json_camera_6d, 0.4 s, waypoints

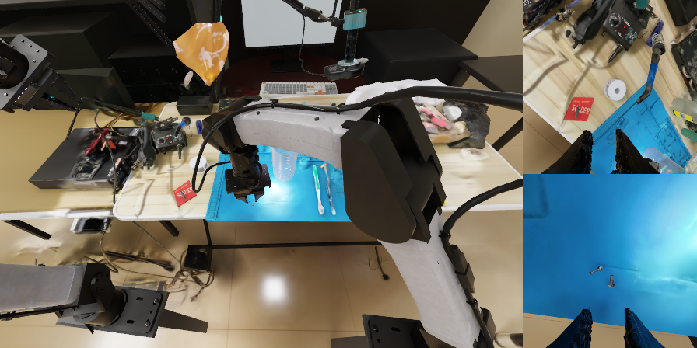R -28 63 547, 5 64 77, 99 -15 6, 23. L -345 -131 378, 8 17 98, 55 -83 10, 18. Camera 511, -5 -63 -78
{"right": {"position": [-0.028, 0.063, 0.547], "rotation": [-0.154, -0.755, 0.638, 0.987, -0.152, 0.058], "gripper": 0.023}, "left": {"position": [-0.345, -0.131, 0.378], "rotation": [-0.833, -0.531, 0.156, 0.548, -0.831, 0.098], "gripper": 0.018}}

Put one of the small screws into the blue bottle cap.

{"right": {"position": [-0.027, 0.076, 0.565], "rotation": [-0.152, -0.755, 0.638, 0.987, -0.151, 0.056], "gripper": 0.024}, "left": {"position": [-0.345, -0.131, 0.378], "rotation": [-0.832, -0.533, 0.154, 0.549, -0.830, 0.099], "gripper": 0.018}}
